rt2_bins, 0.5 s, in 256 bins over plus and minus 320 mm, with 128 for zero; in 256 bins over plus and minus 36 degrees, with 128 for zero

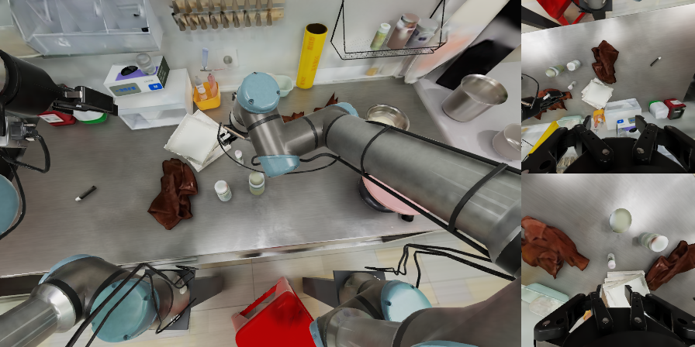R 474 96 188, 33 27 -90, -64 77 0, 51. L 376 357 415, 47 -1 -88, 3 100 1, 87. Camera 77 10 746, 43 1 -90, 1 -100 0

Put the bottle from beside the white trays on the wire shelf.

0 128 128 116 128 128 128 105 128 128 128 128 128 128 1
